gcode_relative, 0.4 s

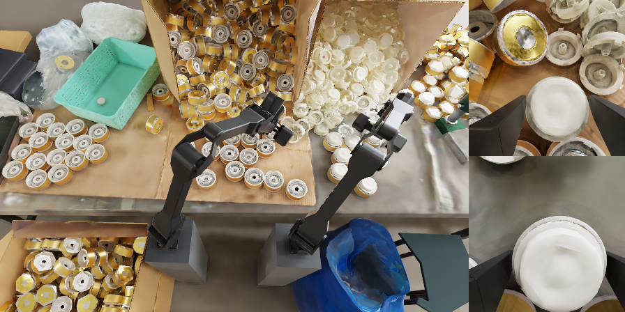R 412 -525 17, 18 -13 -97, -61 -79 -1, 78. L 414 -129 75, 49 -38 -78, -62 -78 -2, 56. Camera -196 4 940, 48 1 -88, 4 -100 1

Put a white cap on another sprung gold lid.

T1 G91 G1 X-1.5 Y1.1 Z29.2 A0.0 B0.0 C0.0 S79.4
T2 G91 G1 X0.2 Y0.0 Z-17.0 A-0.1 B0.0 C-0.1 S53.9
